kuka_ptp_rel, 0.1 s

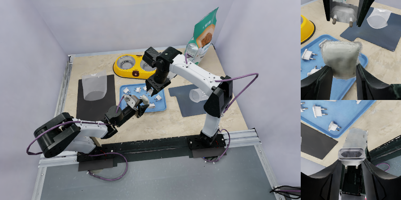R joints 43 102 103 -80 -4 96, 239 -22 208, 9 17 -98, -79 -58 -17, 33. L joints -55 76 11 64 -2 0, 213 15 141, 61 -79 -2, -79 -61 0, 34. Camera -190 12 889, 49 -3 -87, -10 -99 -2

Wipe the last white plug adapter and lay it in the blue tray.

R: PTP_REL {A1 0.00, A2 0.20, A3 -0.06, A4 -0.07, A5 0.06, A6 0.04}
R: GRIP(0.0)
L: GRIP(0.0)
